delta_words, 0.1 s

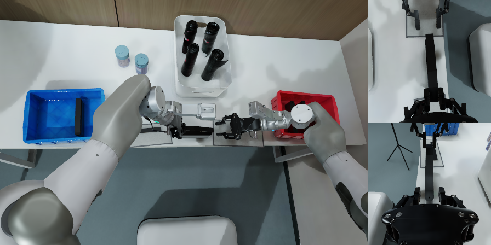R 248 787 231, -86 50 -4, -4 0 100, 32. L 110 771 225, 47 88 2, 4 0 -100, 15. Camera 875, 14 94 30, 99 -15 0

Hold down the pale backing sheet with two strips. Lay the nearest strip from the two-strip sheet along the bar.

R right 0 open 1 L right 0 tipaway 0 close 5
